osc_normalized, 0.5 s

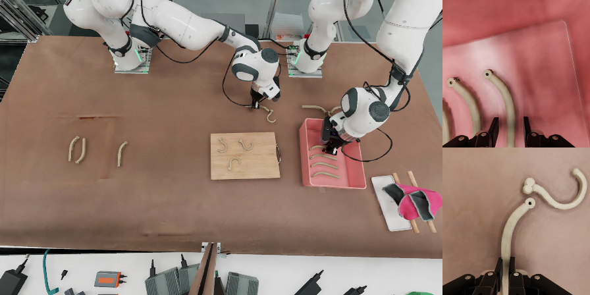R 287 200 17, 0 0 -100, 100 -2 0, 11. L 524 553 21, 1 0 -100, -96 28 -1, 35. Camera 839 27 932, -32 0 -95, -1 100 0

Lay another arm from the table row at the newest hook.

[0.001, 0.005, 0.006, 0.000, 0.000, 0.000, 1.00, 0.001, -0.001, -0.010, 0.000, 0.000, 0.000, 0.20]
